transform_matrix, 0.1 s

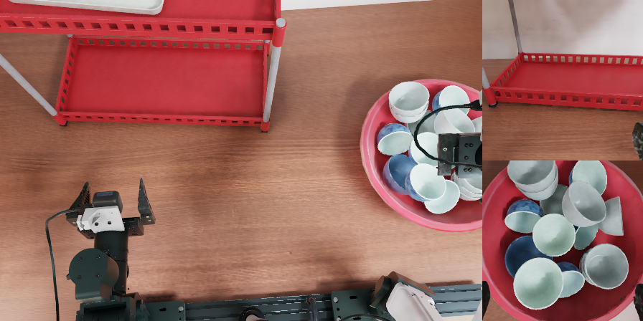R 251 -374 266, 49 -20 -85, -9 -98 18, 97. L 243 259 176, 99 3 -13, 2 -100 -3, 96. Camera 33 38 899, 33 -2 -95, -6 -100 0
right matrix: 0.867 -0.088 0.491 0.251 0.016 -0.979 -0.203 -0.374 0.499 0.184 -0.847 0.266; gripper: 0.097
left matrix: 0.130 0.022 0.991 0.243 -0.029 -0.999 0.026 0.259 0.991 -0.032 -0.129 0.176; gripper: 0.096

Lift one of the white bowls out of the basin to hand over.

right matrix: 0.909 -0.064 0.412 0.256 0.033 -0.974 -0.225 -0.402 0.416 0.218 -0.883 0.291
